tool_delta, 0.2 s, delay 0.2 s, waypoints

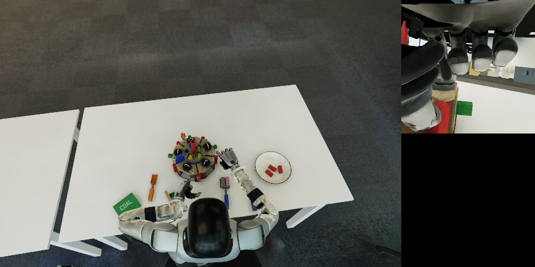R 75 1021 537, -31 82 48, 37 57 -73, 39, tips -14 -71 137, -15 -123 135, 2 -82 86, 16 -84 82, 28 -86 76. L -35 1009 377, 88 40 25, -27 -1 96, 50, tips 13 66 138, 10 130 135, 17 82 84, 30 83 78, 44 87 71. Camera 1121, -2 83 56, 100 2 0

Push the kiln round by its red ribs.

R498512485502504522498t500501500i500500500m500500500r500500500 L501500500500500500504t500500500i500500500r500500500
